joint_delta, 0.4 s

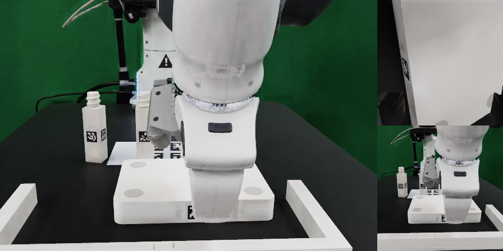R joints 2 44 -1 -94 3 107 -41, 561 13 74, -53 4 -85, -84 9 53, 61. Camera 1014 -67 261, -95 12 -28, 12 99 1

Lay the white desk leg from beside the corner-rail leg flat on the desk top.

R534488461509520352696501
